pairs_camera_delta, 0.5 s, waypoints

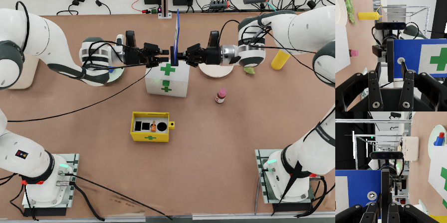R 49 -236 987, -100 1 -1, 0 44 90, 14. L -5 -236 984, 100 -1 2, 2 -43 -90, 44. Camera 1070, 0 -44 -90

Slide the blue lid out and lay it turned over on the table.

R: grip=-14 | L: position x=+16 y=-2 z=+3 rotation rx=-0.5 ry=+0.1 rz=+0.1 grip=-4
